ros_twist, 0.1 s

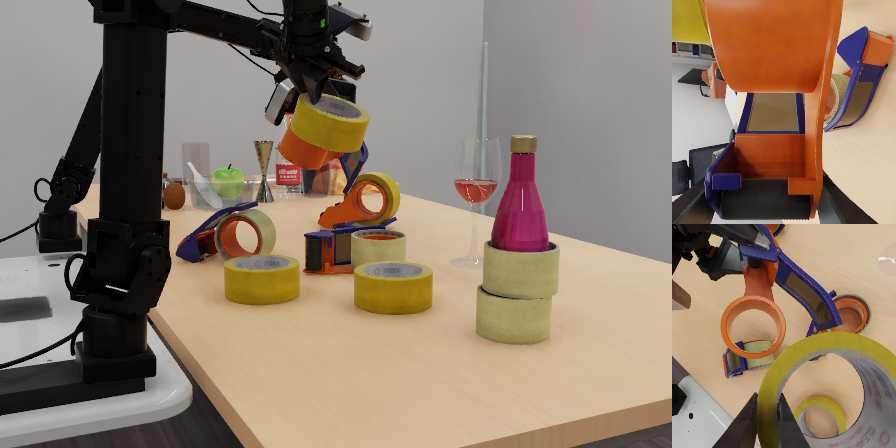R 318 -40 271, 29 56 -78, 48 -79 -39, 12. L 426 92 203, 10 -85 -51, -24 48 -84, 60. Camera -103 -1048 288, 41 89 -18, 91 -42 0

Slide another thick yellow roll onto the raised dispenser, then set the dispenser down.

right_twist: {linear: {x: -0.016, y: 0.043, z: 0.009}, angular: {x: 0.14, y: 0.00, z: 0.12}}
right_gripper: {position: 0.000}
left_twist: {linear: {x: 0.000, y: 0.000, z: 0.000}, angular: {x: 0.00, y: 0.00, z: 0.00}}
left_gripper: {position: 0.019}
